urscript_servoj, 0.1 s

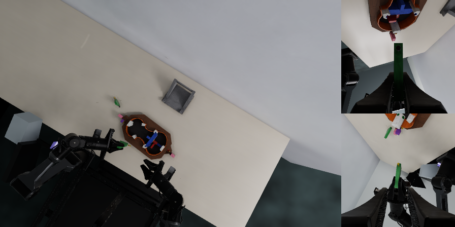R joints 18 66 -41 76 54 51, 200 -52 268, 20 90 -38, -90 1 -44, 29. L joints -13 64 -44 -56 56 -76, 211 97 251, 27 -75 -60, 95 10 30, 11. Camera 399 -84 1314, 7 5 -100, 50 -86 -1
servoj([0.3128, 1.1549, -0.7134, 1.3219, 0.9412, 0.8878]) # right
rq_move(180) # right
servoj([-0.2312, 1.1147, -0.7735, -0.9830, 0.9767, -1.3251]) # left
rq_move(227) # left

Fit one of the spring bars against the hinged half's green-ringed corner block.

servoj([0.3222, 1.1632, -0.7114, 1.3266, 0.9463, 0.8875]) # right
rq_move(179) # right
servoj([-0.2777, 1.1069, -0.7642, -1.1180, 0.9925, -1.1938]) # left
rq_move(255) # left
